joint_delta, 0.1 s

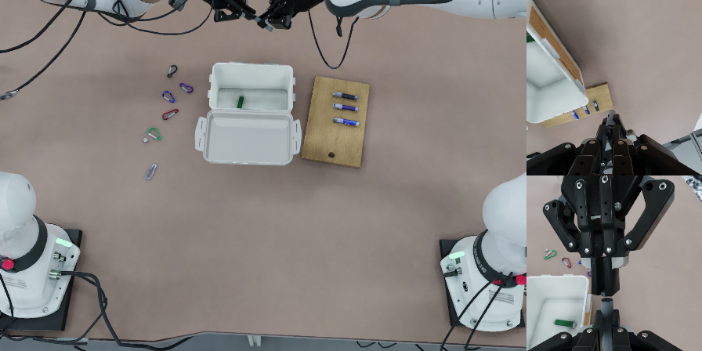R joints -13 53 61 -98 -7 154 -59, 564 8 214, -1 71 -70, 100 0 -1, 12. L joints 4 32 -44 -105 -33 150 -73, 563 43 241, 1 -71 -71, 93 -25 27, 11. Camera -271 -11 1123, 41 1 -91, 3 -100 1

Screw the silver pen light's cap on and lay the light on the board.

R500501501499500502499488 L492528494509528517589489
